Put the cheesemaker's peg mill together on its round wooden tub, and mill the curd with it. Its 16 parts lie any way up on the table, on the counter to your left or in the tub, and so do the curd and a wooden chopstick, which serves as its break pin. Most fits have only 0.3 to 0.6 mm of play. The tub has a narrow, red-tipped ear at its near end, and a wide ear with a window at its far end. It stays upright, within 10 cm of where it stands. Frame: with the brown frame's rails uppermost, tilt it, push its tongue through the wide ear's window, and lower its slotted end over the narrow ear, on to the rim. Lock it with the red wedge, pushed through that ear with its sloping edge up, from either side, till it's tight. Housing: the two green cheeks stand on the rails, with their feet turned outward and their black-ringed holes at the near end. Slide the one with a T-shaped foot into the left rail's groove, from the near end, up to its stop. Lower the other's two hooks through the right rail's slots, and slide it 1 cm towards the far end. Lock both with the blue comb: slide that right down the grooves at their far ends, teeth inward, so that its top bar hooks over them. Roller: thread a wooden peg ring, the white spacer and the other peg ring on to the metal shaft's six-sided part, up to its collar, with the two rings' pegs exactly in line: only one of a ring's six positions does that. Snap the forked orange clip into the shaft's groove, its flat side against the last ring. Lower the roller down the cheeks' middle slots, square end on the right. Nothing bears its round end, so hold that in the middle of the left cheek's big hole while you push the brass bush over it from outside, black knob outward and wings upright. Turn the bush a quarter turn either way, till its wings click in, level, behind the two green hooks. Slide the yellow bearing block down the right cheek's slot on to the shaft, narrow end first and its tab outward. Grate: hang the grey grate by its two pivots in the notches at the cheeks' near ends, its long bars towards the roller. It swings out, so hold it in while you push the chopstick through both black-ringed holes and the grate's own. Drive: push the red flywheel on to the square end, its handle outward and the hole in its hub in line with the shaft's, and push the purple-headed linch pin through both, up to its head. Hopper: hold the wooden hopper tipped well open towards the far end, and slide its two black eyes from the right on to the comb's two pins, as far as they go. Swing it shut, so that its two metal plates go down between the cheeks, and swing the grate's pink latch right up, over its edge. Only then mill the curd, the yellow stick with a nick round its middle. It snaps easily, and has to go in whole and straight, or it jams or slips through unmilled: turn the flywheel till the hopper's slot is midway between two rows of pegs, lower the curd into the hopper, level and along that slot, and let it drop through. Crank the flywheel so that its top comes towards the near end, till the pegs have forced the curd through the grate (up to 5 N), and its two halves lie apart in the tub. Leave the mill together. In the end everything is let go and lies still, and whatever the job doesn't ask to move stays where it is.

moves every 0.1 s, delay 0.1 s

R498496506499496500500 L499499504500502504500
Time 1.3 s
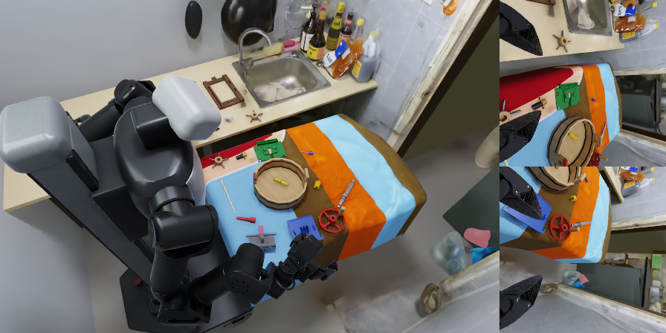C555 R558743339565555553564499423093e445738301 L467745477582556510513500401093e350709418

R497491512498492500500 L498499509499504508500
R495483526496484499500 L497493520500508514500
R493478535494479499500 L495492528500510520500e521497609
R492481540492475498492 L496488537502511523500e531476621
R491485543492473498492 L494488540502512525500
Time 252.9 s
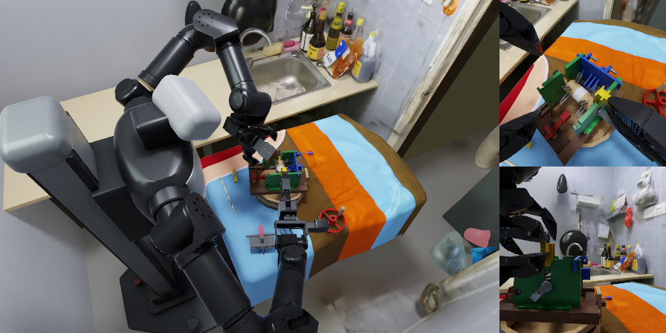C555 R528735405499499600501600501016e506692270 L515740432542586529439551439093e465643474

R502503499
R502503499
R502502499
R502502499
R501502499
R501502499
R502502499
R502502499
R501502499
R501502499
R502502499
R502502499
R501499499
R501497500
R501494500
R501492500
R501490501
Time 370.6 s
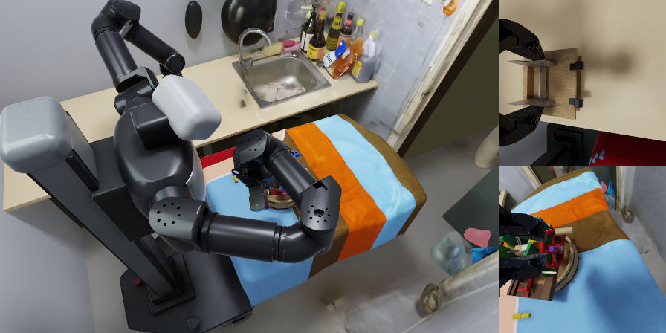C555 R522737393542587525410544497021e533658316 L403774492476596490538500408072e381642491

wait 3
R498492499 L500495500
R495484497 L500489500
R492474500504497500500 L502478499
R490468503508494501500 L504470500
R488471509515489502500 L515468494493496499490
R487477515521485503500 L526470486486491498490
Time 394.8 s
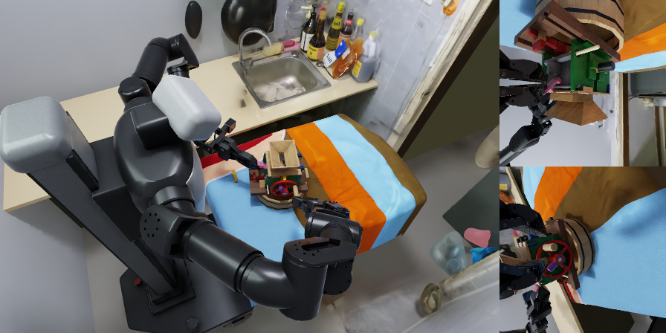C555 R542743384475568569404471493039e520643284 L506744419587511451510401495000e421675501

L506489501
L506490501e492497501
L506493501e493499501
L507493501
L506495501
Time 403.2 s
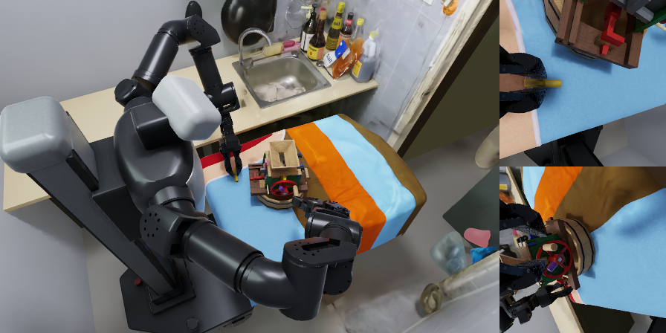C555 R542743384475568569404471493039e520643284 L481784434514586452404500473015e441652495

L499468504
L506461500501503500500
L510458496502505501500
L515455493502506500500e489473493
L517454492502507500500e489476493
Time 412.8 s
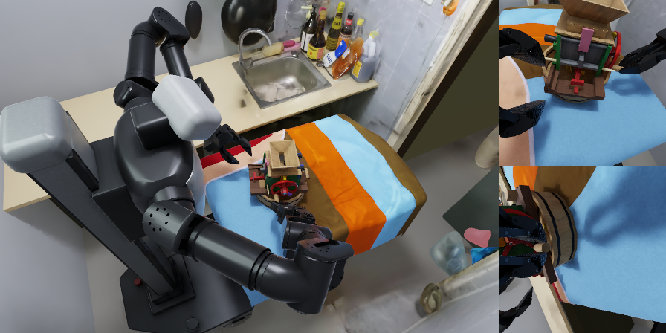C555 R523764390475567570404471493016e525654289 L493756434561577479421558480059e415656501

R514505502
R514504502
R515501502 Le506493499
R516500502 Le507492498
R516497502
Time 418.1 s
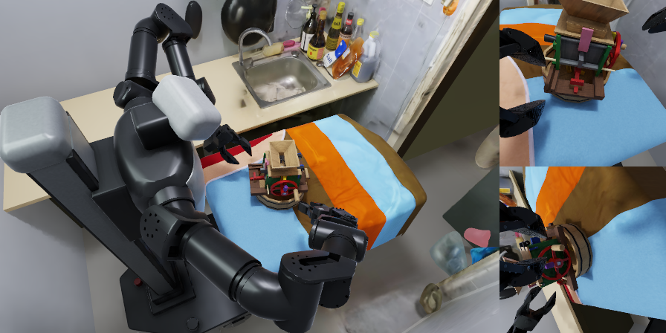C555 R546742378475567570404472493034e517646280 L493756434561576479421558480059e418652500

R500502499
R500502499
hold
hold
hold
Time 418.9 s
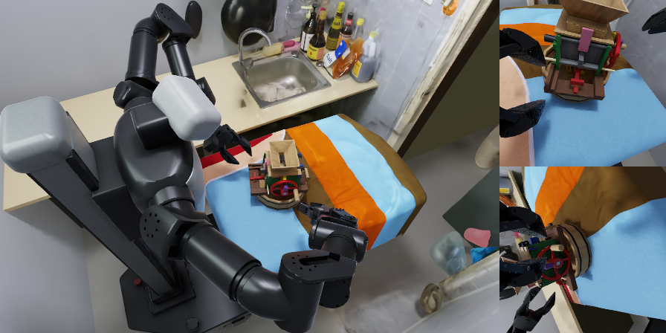C555 R546743378475567570404472493034e517646280 L493756434561576479421558480060e418652500

done
